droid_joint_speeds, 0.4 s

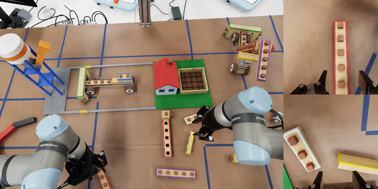R joints 82 -93 138 -133 -73 85, 372 -203 69, -1 32 -95, -100 5 3, 47. L joints -89 -77 -143 -72 80 155, 204 194 63, -37 -20 -91, -47 88 -1, 52. Camera 192 -19 828, 41 5 -91, 0 -100 -5

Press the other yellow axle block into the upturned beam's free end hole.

[0.09, -0.08, 0.03, 0.01, -0.28, 0.12, 0.46, 0.00, 0.00, 0.00, 0.00, 0.00, 0.00, 0.41]
